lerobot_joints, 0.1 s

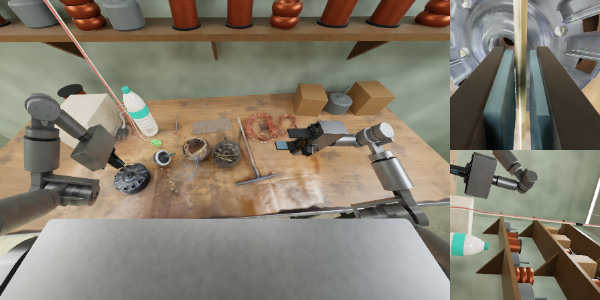R joints 131 -70 68 78 127 -78 9, 367 -187 274, -12 98 16, -15 -18 97, 68. L joints -124 -70 102 -110 -53 136 -145, 371 441 116, -12 -19 -98, 95 26 -16, 5. Torso joints 229. Base. Head 0 54. Camera 77 1 633, 58 1 -82, 0 -100 -1
{"right_j1.pos": 130.7, "right_j2.pos": -69.8, "right_j3.pos": 68.1, "right_j4.pos": 77.9, "right_j5.pos": 126.6, "right_j6.pos": -77.7, "right_j7.pos": 8.8, "right_grip.pos": 82, "left_j1.pos": -123.8, "left_j2.pos": -70.1, "left_j3.pos": 102.3, "left_j4.pos": -109.6, "left_j5.pos": -52.9, "left_j6.pos": 135.7, "left_j7.pos": -144.8, "left_grip.pos": 6, "t1.pos": 229.5, "forward.pos": 0.0, "left.pos": 0.0, "turn_left.pos": 0.0, "pan.pos": 0.0, "tilt.pos": 54.4}

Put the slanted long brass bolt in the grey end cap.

{"right_j1.pos": 130.7, "right_j2.pos": -69.8, "right_j3.pos": 68.1, "right_j4.pos": 77.9, "right_j5.pos": 126.6, "right_j6.pos": -77.7, "right_j7.pos": 8.8, "right_grip.pos": 82, "left_j1.pos": -124.5, "left_j2.pos": -80.1, "left_j3.pos": 111.0, "left_j4.pos": -119.6, "left_j5.pos": -63.0, "left_j6.pos": 126.9, "left_j7.pos": -138.9, "left_grip.pos": 0, "t1.pos": 229.5, "forward.pos": 0.0, "left.pos": 0.0, "turn_left.pos": 0.0, "pan.pos": 0.0, "tilt.pos": 54.3}
